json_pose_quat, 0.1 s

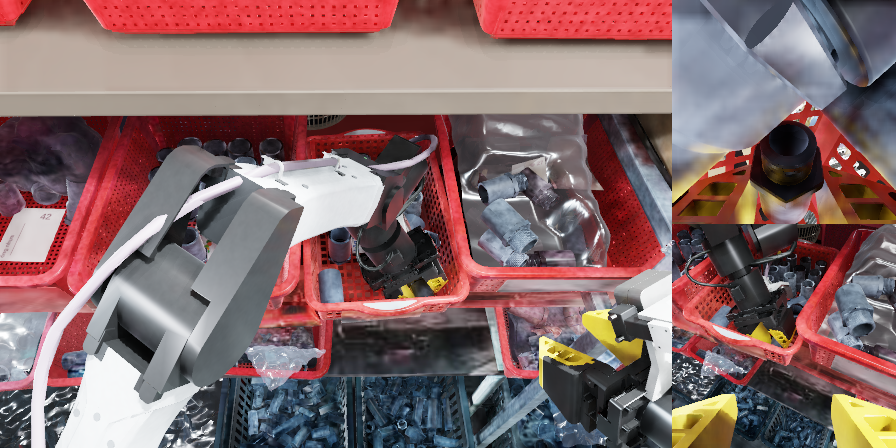R 216 -222 212, 80 39 -45, 45 -89 2, 47. L 366 -130 19, -14 -50 -85, 27 -85 45, 28. Camera 52 -5 617, 58 -1 -81, -1 -100 0
{"right": {"position": [0.216, -0.222, 0.212], "rotation": [0.113, -0.829, -0.199, -0.510], "gripper": 0.047}, "left": {"position": [0.366, -0.130, 0.019], "rotation": [0.249, 0.956, 0.112, -0.103], "gripper": 0.028}}

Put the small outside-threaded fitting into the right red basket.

{"left": {"position": [0.369, -0.135, 0.029], "rotation": [0.263, 0.954, 0.106, -0.097], "gripper": 0.000}}
